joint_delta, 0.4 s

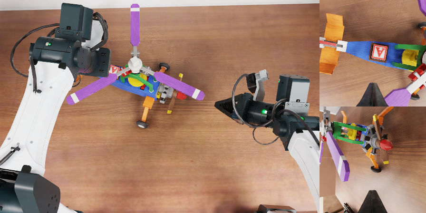R joints -5 75 42 -23 -52 26, 302 -140 174, 42 76 -49, 0 -54 -84, 0. L joints -10 98 93 -59 0 0, 408 174 225, 43 -8 -90, -18 -98 0, 0. Camera 24 20 904, 36 0 -93, -3 -100 -1

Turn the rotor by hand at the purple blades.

L493473377585500503500
